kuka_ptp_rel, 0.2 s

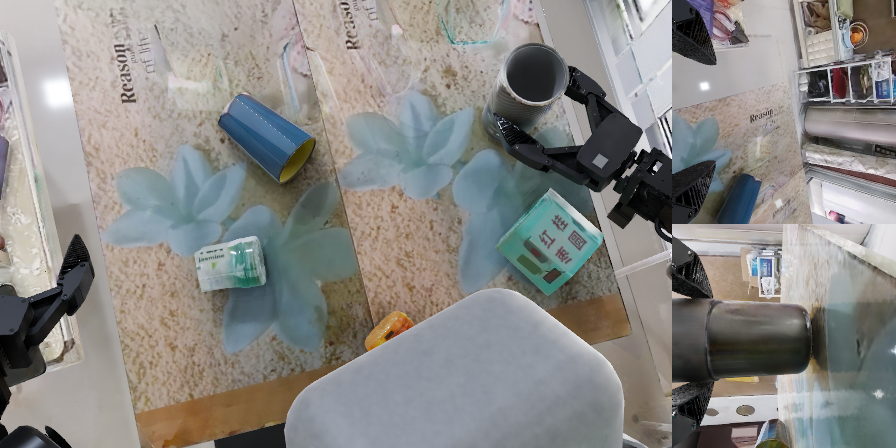R joints -15 -66 70 -85 126 44 -3, 440 -261 103, 79 58 -19, -59 81 0, 75. L joints 19 9 28 -154 -13 73 -55, 379 322 227, 78 -25 -57, -29 -96 2, 92. Camera 152 44 1103, 17 -4 -98, -24 -97 0

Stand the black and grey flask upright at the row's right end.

R: PTP_REL {A1 0.08, A2 0.73, A3 0.03, A4 1.02, A5 0.01, A6 0.27, A7 -0.30}
R: GRIP(34.0)
